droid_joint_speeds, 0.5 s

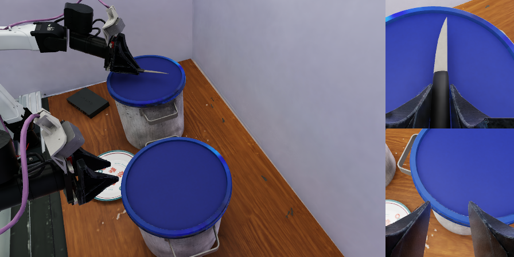R joints 36 53 65 -29 24 7, 278 -181 333, 95 18 -27, 19 -98 0, 40. L joints -10 82 76 -13 18 5, 432 184 294, 83 -47 -30, -48 -88 3, 17. Camera 319 -508 786, 26 60 -75, 92 -40 0

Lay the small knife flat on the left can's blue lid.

[0.00, 0.00, 0.00, 0.00, 0.00, 0.00, 0.54, 0.02, 0.03, 0.02, -0.01, 0.01, -0.01, 1.00]
